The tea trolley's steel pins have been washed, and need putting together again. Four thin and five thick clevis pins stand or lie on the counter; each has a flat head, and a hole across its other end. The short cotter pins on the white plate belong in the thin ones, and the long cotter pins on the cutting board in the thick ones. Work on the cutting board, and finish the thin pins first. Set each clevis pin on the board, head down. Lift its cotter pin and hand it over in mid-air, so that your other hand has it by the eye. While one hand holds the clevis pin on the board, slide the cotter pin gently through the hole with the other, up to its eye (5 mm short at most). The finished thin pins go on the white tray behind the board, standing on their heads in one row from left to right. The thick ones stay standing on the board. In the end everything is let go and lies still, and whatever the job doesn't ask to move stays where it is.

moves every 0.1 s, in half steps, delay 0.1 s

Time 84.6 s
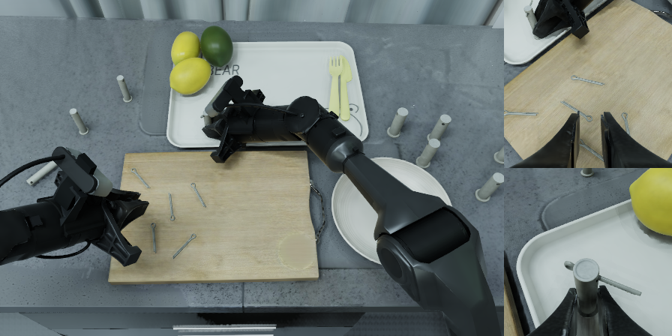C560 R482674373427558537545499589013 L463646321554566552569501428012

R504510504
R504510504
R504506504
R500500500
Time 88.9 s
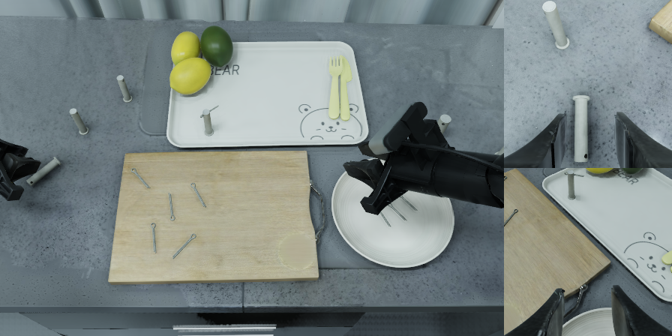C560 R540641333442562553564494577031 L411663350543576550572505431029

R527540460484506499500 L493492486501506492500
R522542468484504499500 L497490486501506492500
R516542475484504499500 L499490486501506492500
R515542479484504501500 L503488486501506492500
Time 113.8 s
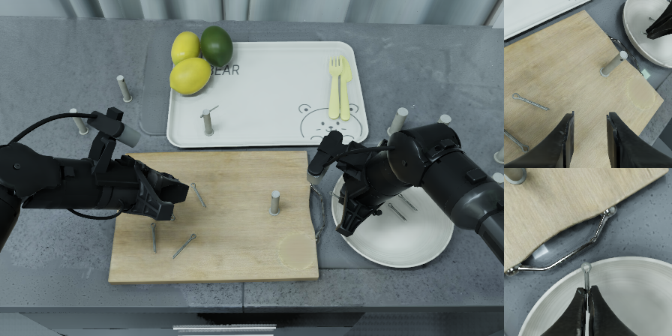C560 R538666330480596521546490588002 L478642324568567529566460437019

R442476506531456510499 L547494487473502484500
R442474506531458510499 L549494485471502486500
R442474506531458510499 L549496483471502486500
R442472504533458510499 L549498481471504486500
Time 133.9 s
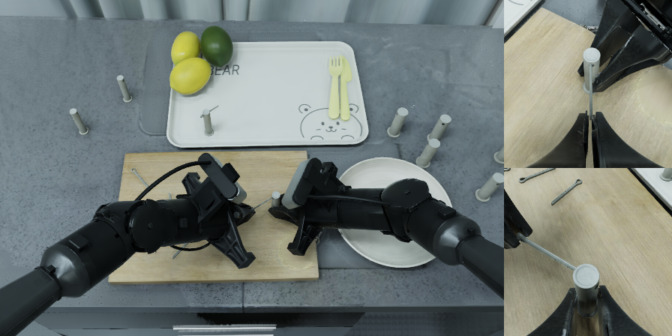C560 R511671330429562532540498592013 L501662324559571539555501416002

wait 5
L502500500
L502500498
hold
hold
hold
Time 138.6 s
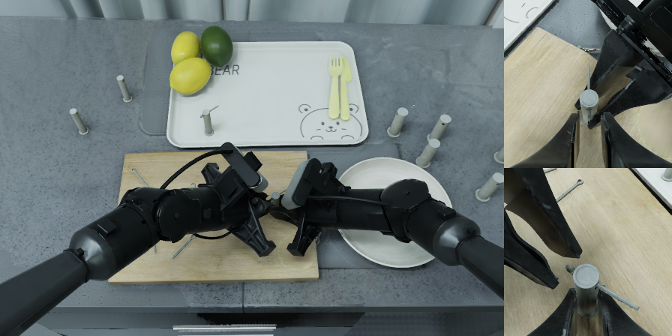C560 R511671330428562532539498592013 L507661327559570540555501416012

R485440553 L443482484
R483444569500506502490 L437484490496494500500
R481456581500508502490 L431486493496494502500
R480464590502510502490 L428488497496492502500
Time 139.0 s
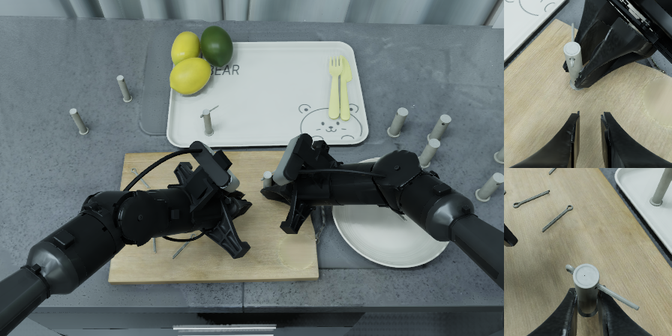C560 R508664337428563530537499593013 L498656326558570542557501418012

R480472596504510502490 L427490495496492500500
R481474599504510504490 L427492493494492500500
R479474600506510504490 L431494491494494498500
R481476601506512504490 L435494486494494498500
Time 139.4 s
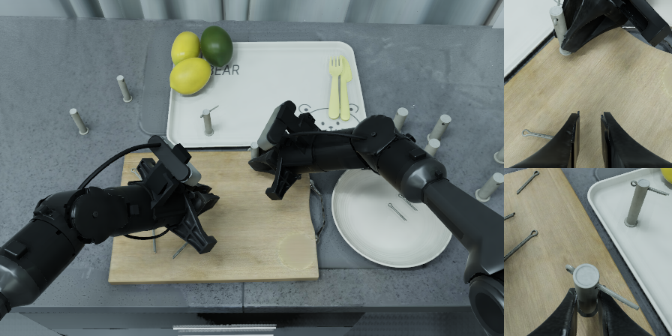C560 R503664350428564529538500593013 L486652326556569546562502421012

R483476603508512503490 L439496484494494498500
R488474585508512503490 L453500485494496498500
R491478579510512505490 L457502483494496496500
R493478575510512505490 L461504483494498496500
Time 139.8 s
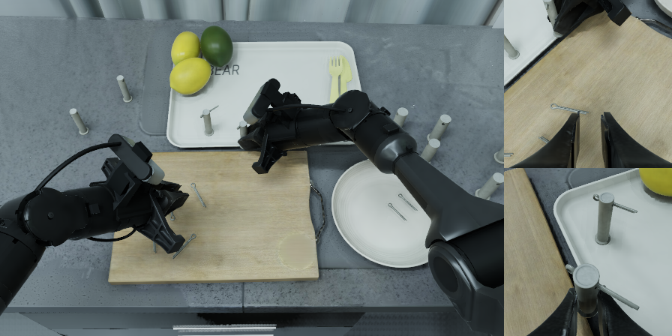C560 R499668362429565528538501592013 L476649326554568549565503424012

R496470564512512505490 L471506484494498496500
R500472556512512505490 L477506483494500496500
R501472550513512507490 L479508483494500494500
R503470544513512507490 L483510485492500495500
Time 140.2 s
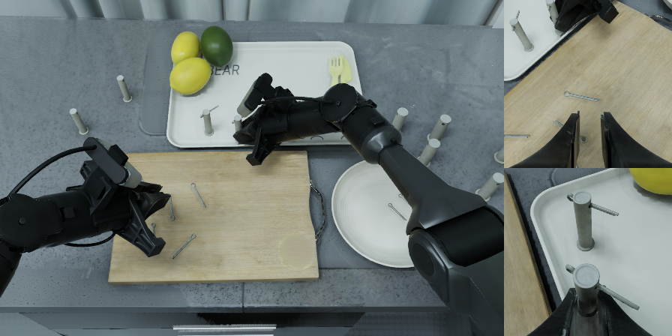C560 R497673368430566528538502592013 L470647324553567552567504426012

R504466538514510507490 L485510487492500495500
R506466534513512507490 L487510487492500495500
R506468532513512507490 L491510487492500495500
R508472532512512505490 L493510486492500495500
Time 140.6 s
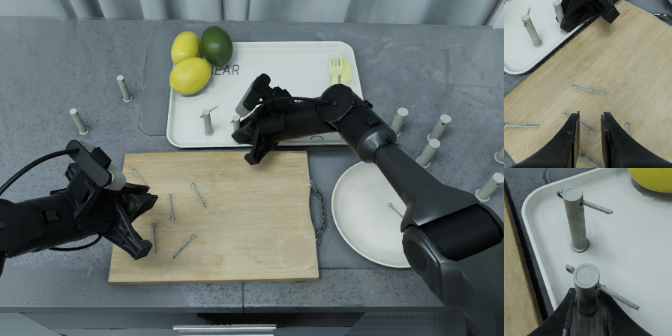C560 R496674369429565527538503592013 L466646323553566553568505427012

R510478531512512505490 L493510486492500495500
R510478531512512505490 L497512488491500493500
R510484531512512503490 L497514488491502493500
R512490529510512503490 L497514488491502493500
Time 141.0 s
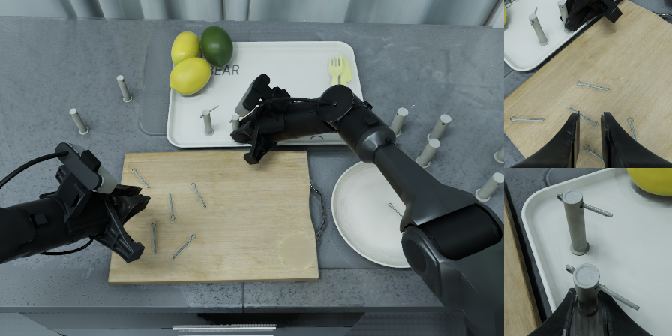C560 R495674370428564528538502592013 L464645322552565555569506428012

R512488529510512503490 L501514488490502495500
R514488527510512503490 L505514490490502495500
R514488527508512501490 L507516491489502493500
R516488527508514501490 L508516493489502493500
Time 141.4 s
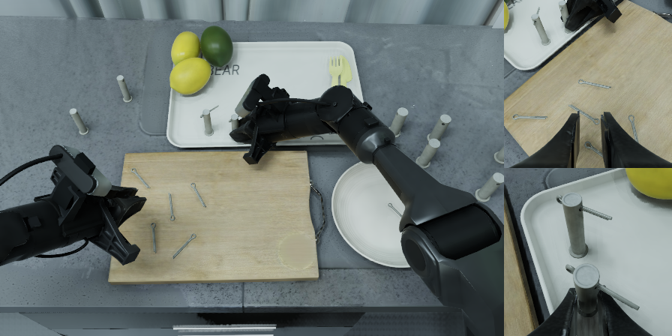C560 R495674370428563528538501593013 L463644322552565555569506428012

R516488525508514501490 L508518493490502495500
R516488525508514501490 L508516493488502495500
R514490523506510500490 L508516493490502495500
R511490517506508500490 L506512498492502497500
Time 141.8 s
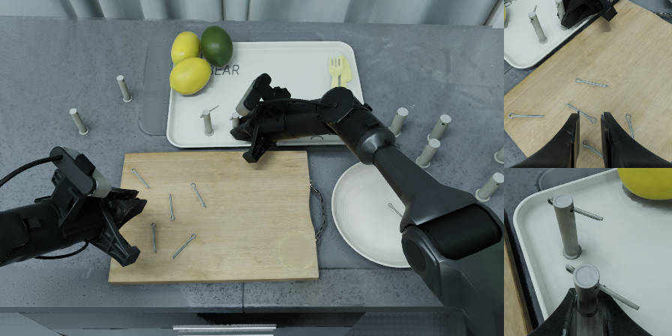C560 R495674372428562532541500591013 L463645321553565554569504427012

R509490511 L502508500
R509490509 L500504500
R506490506
R506490506
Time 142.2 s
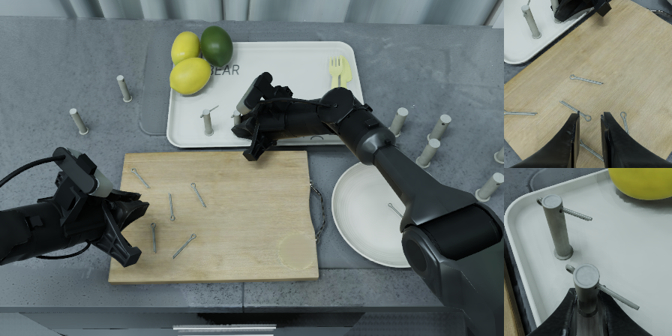C560 R496674373429562534542499591013 L463646321554566552569501427012

R504492504
R504492504
R502492502
R500492500
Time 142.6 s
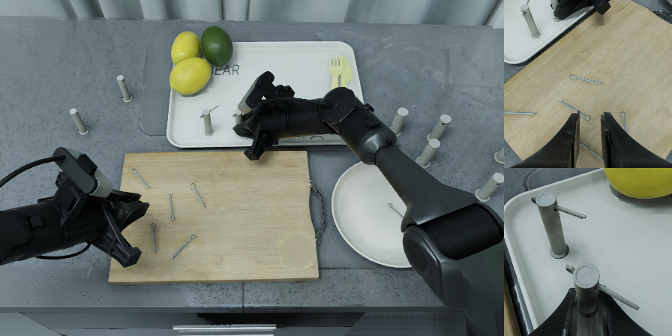C560 R497674373429562535543499590013 L464646321554566552568501427012

R498492500
R498494498
R498494498
R498494498
R498494500
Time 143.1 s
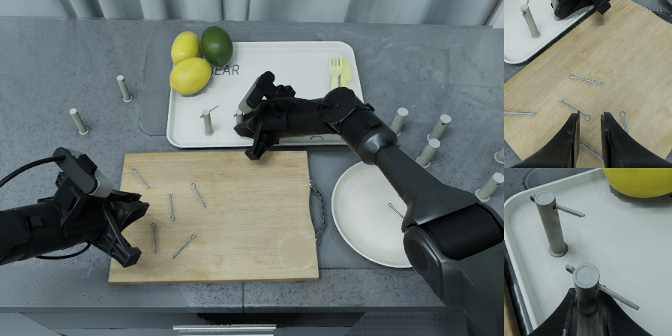C560 R497674373430562535543498590013 L464646321554566551568501427012

R498494500
R496494498
R498494500
R498496500
R498500500498498500490
R500504502496500500490
R500504502
R498504500
R496504500
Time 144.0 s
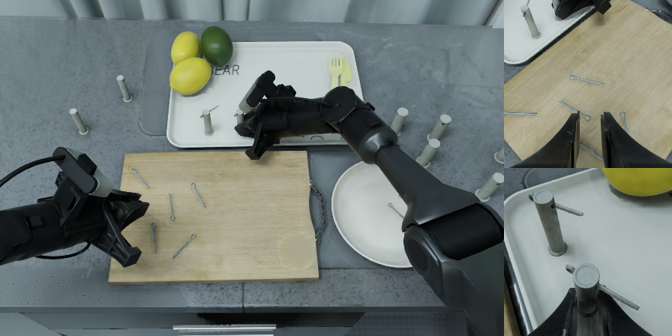C560 R497674374430563535544499590013 L464646321554566552568501427012

R496504500
R498504500
R498504500
R498504500
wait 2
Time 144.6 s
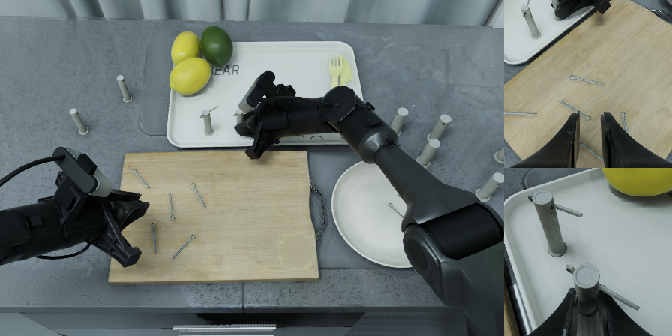C560 R497674374430562534543499590013 L464646321554566552568501427012

hold
hold
R498502500500500500520
R498502500500500500520
R500502500500500500516
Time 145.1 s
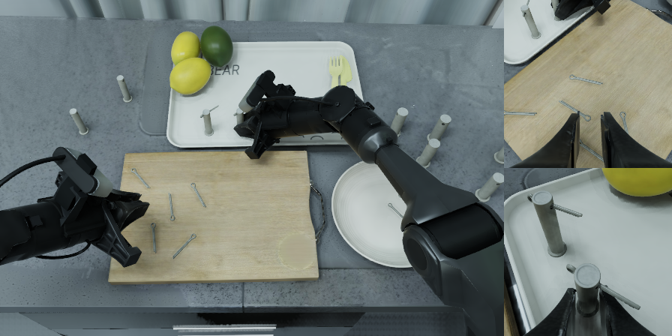C560 R497674374430563534543499590022 L464646321554566552568501427012

hold
R500494500
R500494500
R500494500
R517486491 L488490527500496500518
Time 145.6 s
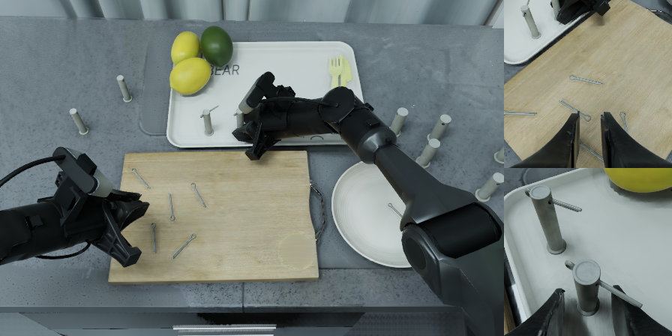C560 R497675374430563534543500590031 L464646321554566552568501427012

R535478482 L475480552498490502518
R541476479 L474480556498490502509
R547472477 L466488560496488502500
R550474475 L460494565494488502500
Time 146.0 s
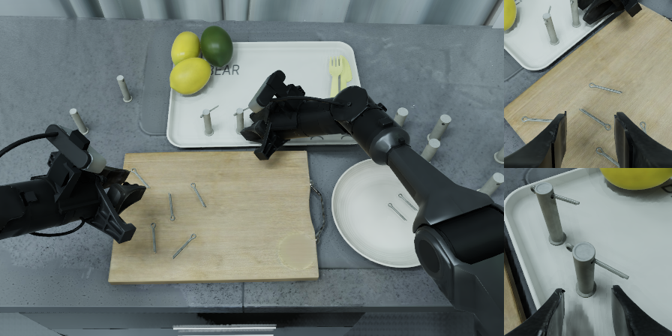C560 R503671372430562535545499589031 L460643329551567554572501430029

R544480475 L462496561496488504500
R548470469500500498500 L460500557496488504500
R552462463498502498500 L458502555498488504500
R557454458498504498500 L454502557498486502500
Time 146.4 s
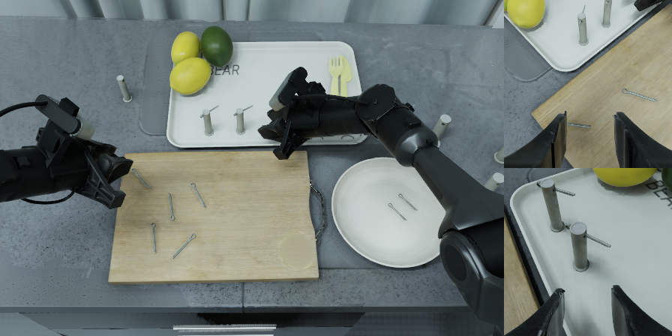C560 R510666369431562537546499589031 L454644339547569554575501434029

R559456452496506496500 L454504555498488502500
R561464448496508496500 L453504553498488504500
R560470444494508496500 L453504551498488504500
R543486459494506496500 L466498534500490504500
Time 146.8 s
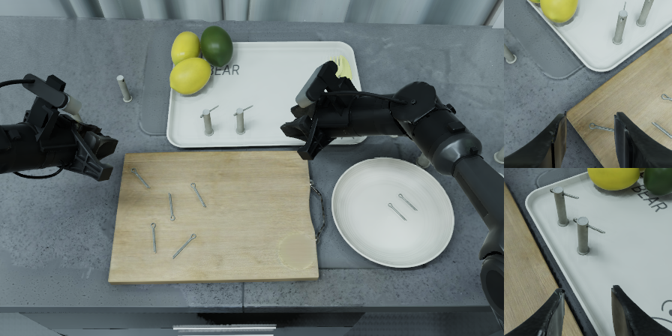C560 R520654361433562541550497587031 L446647350542572555580500440029

R543492455494508496500 L464500532500490504500
R547496449492510497500 L460500535502490504500
R554494438492510497500 L451502543502490504500
R541500455492508497500 L462496533502492504500
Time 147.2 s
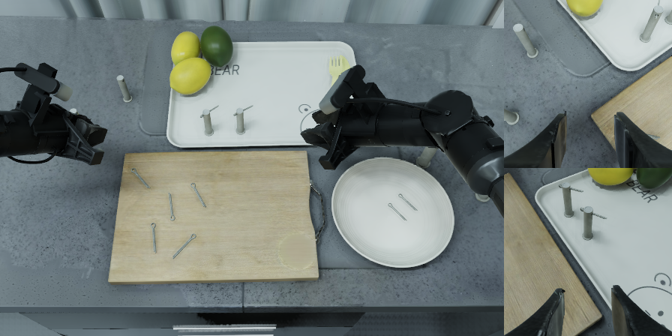C560 R527649354435562543553497585031 L441649356539573555582499443029

R541506451492508497500 L464494528504492504500
R544512445490510497500 L466494524504492504500
R552512434490512497500 L462496527504492504500
R537518451490510497500 L471492520504494504500
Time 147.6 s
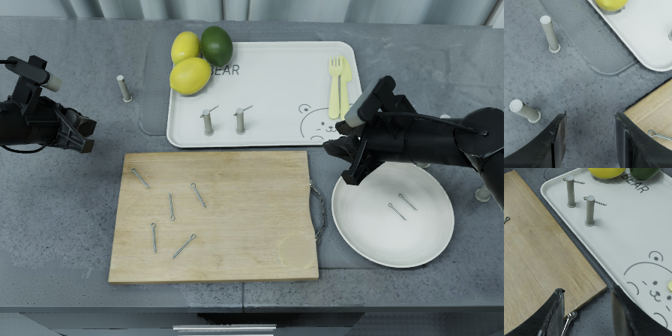C560 R534644345437563546557496582031 L435652361537575555584498446029

R537522449490510497500 L471490520506494506500
R538528443488512497500 L467490522506494506500
R539532447488512497500 L469488520506494506500
R535534450488510497500 L467488518506494506500
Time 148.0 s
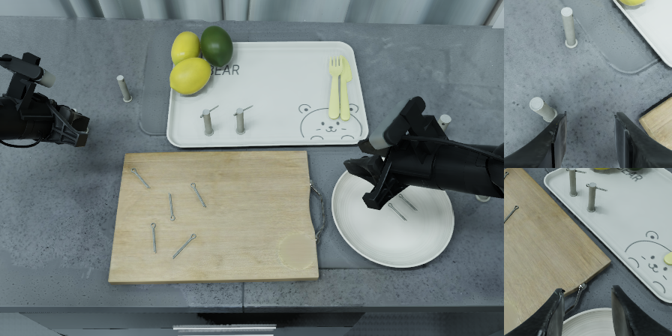C560 R540642335441563550562496578031 L430655365535576555586497449029

R531538456488510497500 L471486516506494506500
R524540466488508499500 L477484514508494505500
R520540475488508499500 L479482511508496505500
R519542481486508499500 L481480509509496507500
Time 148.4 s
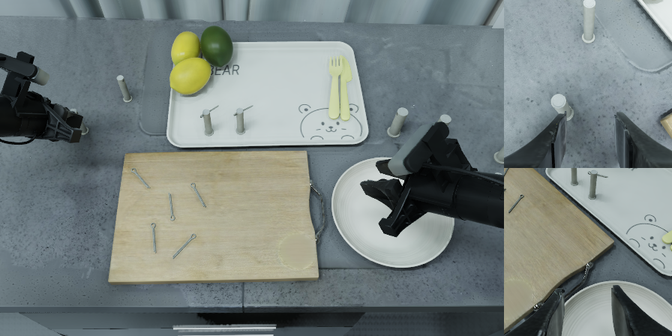C560 R544641326444563553565495576031 L426658368534576555587497451029

R517542483486506499500 L483478509508496505500
R515542487486506499500 L484476507508496505500
R513542489486506499500 L486474507508498505500
R512544493486506499500 L486474505508498505500
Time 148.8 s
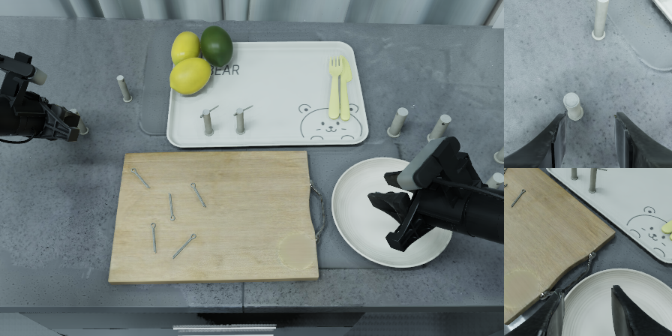C560 R546641322445563554567495574031 L424660370532577555588497453029

R510542497486504499500 L488472503508498505500
R510542499486504497500 L490474503508498505500
R512542497486504497500 L490474505509498507500
R510542499486504499500 L492472503511498507500
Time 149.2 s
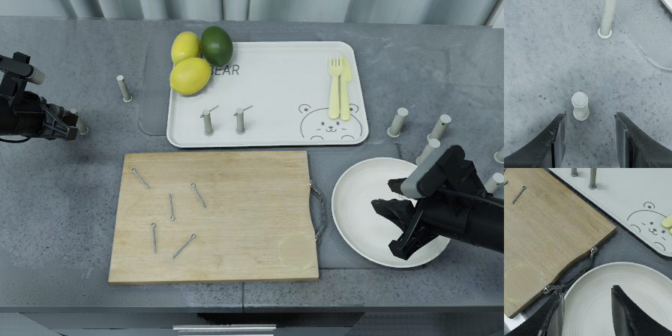C560 R547642320446564555568495573031 L423661371532577555588496453029

R508542503486504499500 L494470500511498507500
R507542508486502499500 L496468498510500505500
R507540512486502499500 L498468496508500505500
R507540512488502499500 L498468496508500505500
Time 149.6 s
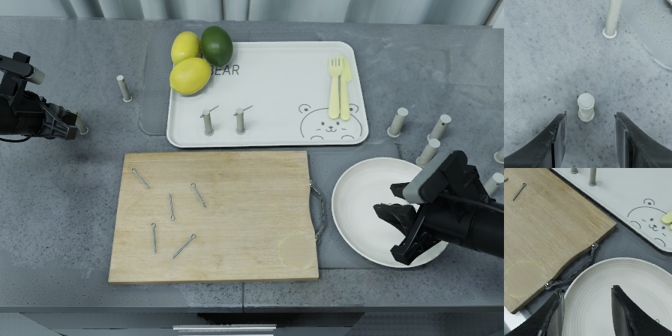C560 R547642318447564555569495572031 L422662371531577556589498454029

R505540512488502499500 L500468496508500503500
R505536510488502499500 L500470496508500503500
R505524510492502501500 L500476496506500504500
R503512508 L498488498
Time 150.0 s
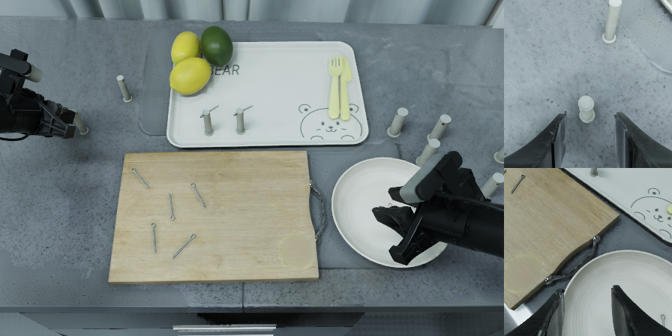C560 R548646319447567552569498572031 L422659371530576558588500453029

R502504504
hold
hold
hold
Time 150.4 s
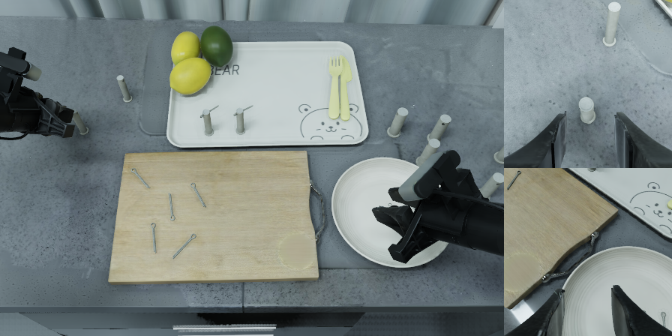C560 R548647319447567552569499572031 L422658371530576558589501453029

hold
L501518510
L503534518
L506548524
L512552523
L513540517
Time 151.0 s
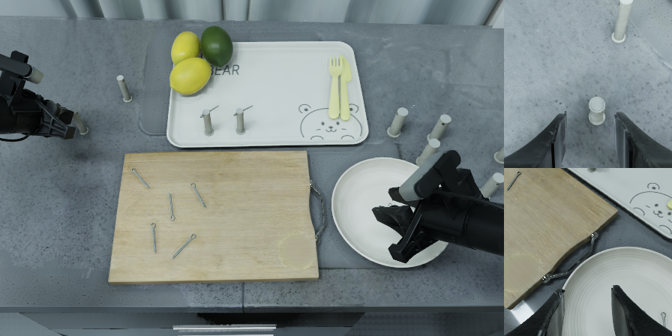C560 R548647319447567552570499572031 L421662373528576559589503454029

L515532515
L515528513
L517526513498500496500
L517524511
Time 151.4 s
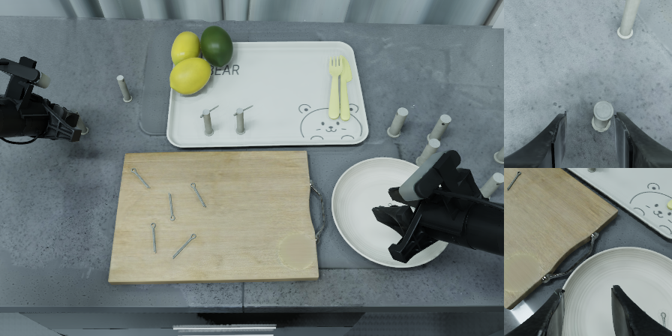C560 R548647319447567552569499572031 L421667375528576559589503455029

L517522509
L515520509
L514520507
L516520507
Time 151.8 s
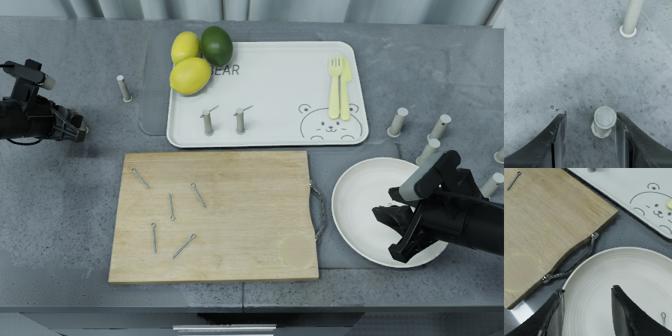C560 R548647319447567552569499572031 L422669376528576559589502455029

L514516505
L514510503
L512508503
L514506501
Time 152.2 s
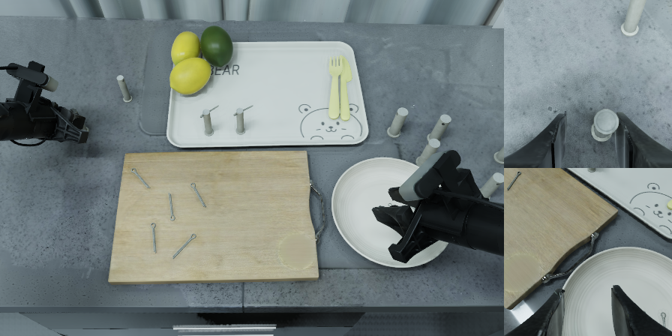C560 R548647319447567552569499572031 L422671377528576559589502455029

L514506501
L514504501
L510504501
L506504500
hold
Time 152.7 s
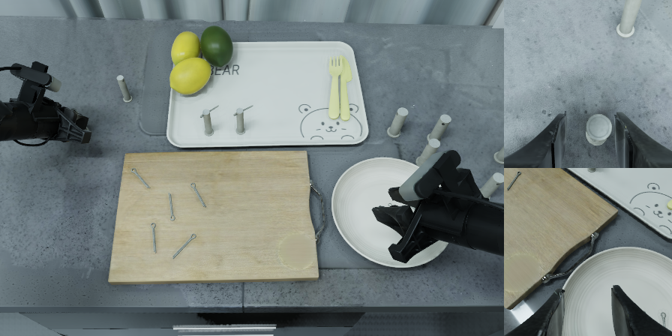C560 R548647319447567552569499572031 L423672377529576559589501455029

hold
hold
hold
L500500500500500500470
L500500500500500500470
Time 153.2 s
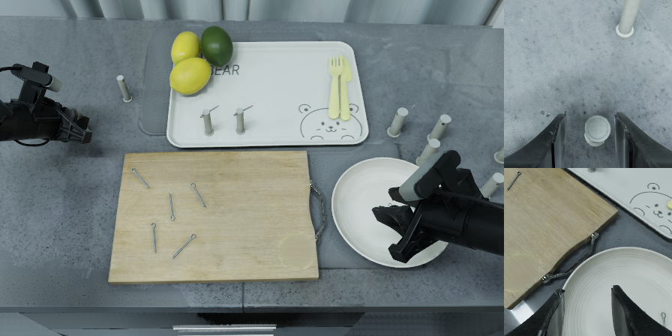C560 R548647319447567552569499572031 L423672377529576559589501455022

L500500500500500500485
L500500500500500500488
L500500500500500500488
L500500500500500500488
L514468501498502498490
L526436504
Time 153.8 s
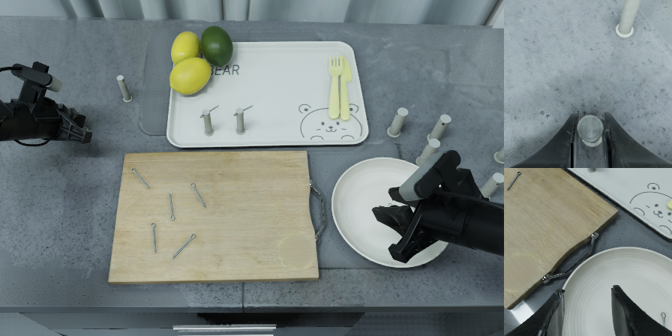C560 R548647319447567552569499572031 L424672377529576558589501455012

L552432501490502497490
L570438495486500497490
L581448489484498497490
L557462490488498499490
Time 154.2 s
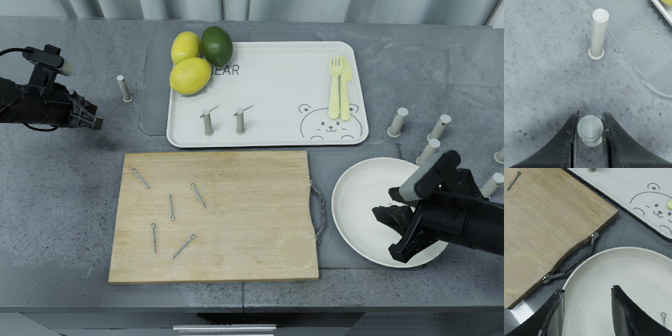C560 R548647319447567552569499572031 L433665377532579552588496453012

L555470488488494503490
L561474486488492505490
L569476483484488505490
L555476488490492505490
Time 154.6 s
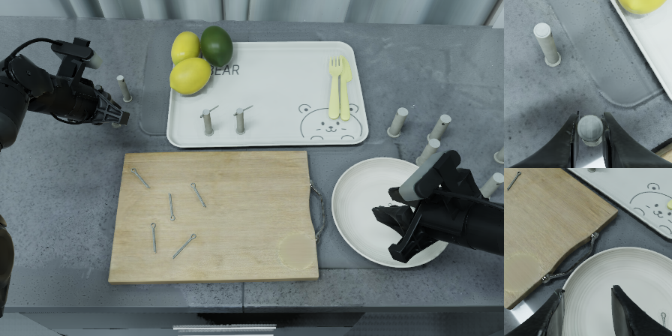C560 R548647319447567552569499572031 L444663375531584544589491455012

L553478484492490507490
L557482482493486509490
L565484478491482509490
L551480485494486506490
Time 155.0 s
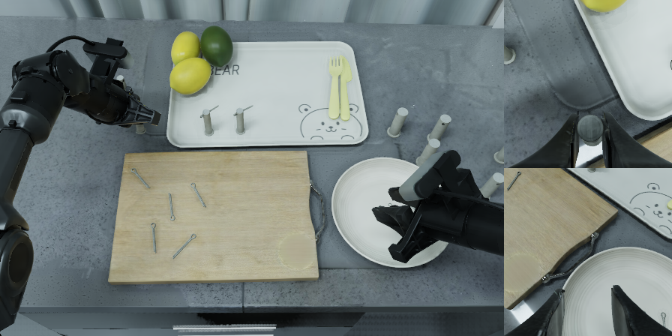C560 R548647319447567552569499572031 L457663370526589537591490460012

L549478483499486508490
L553480480499482512490
L559480478499478514490
L547480485503484512490
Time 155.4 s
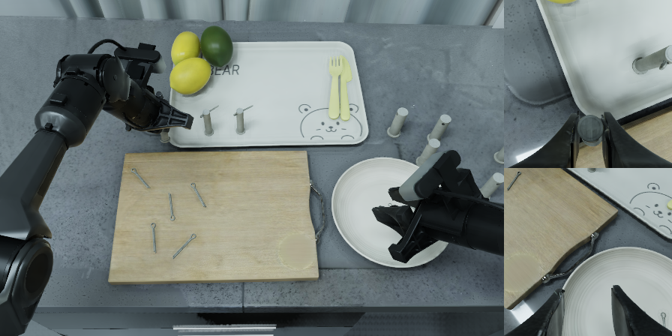C560 R548647319447567552569499572031 L467663366521592534594491466012

L543480483505482512490
L547482481507480514490
L553480476509474513490
L541480483511482511490
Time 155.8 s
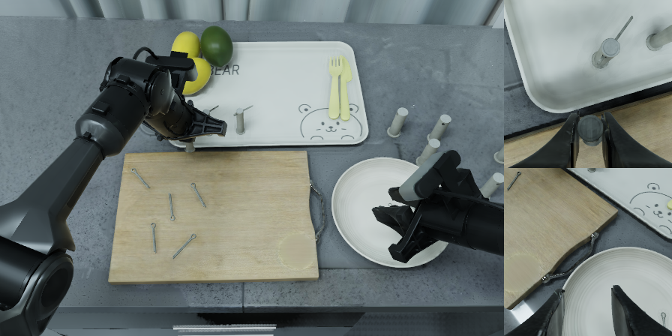C560 R548647319447567552569499572031 L478663361514594533597495475012

L539478483515480511490
L543476481517480511490
L548476475519474513490
L535476482517482511490
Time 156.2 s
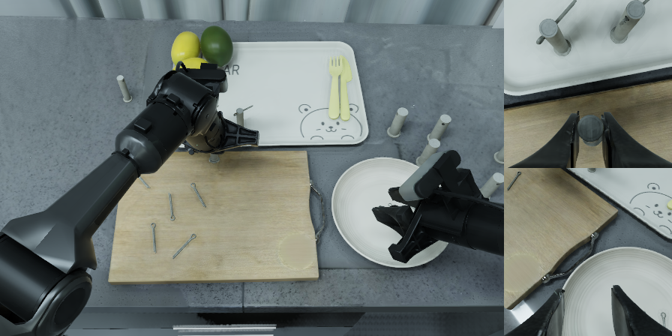C560 R548647319447567552569499572031 L488663355507593536599499484012

L535476482521482509490
L539474481525480508490
L544474475529476508490
L531476484525482508490
